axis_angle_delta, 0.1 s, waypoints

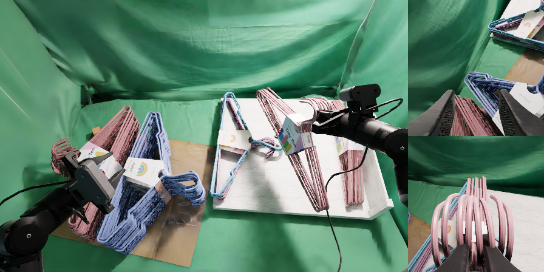R 411 -235 362, 74 41 -53, 33 -91 -24, 9. L 260 254 397, 82 -39 -43, -57 -47 -67, 40. Camera 2 3 910, 54 8 -84, 3 -100 -8

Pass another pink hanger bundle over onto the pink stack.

right position: -3.4 3.8 3.5; rotation: 0.57 -0.34 0.75 9.4; gripper: 0.0
left position: -1.2 -2.4 0.6; rotation: 0.47 -0.18 -0.87 8.8; gripper: 4.0
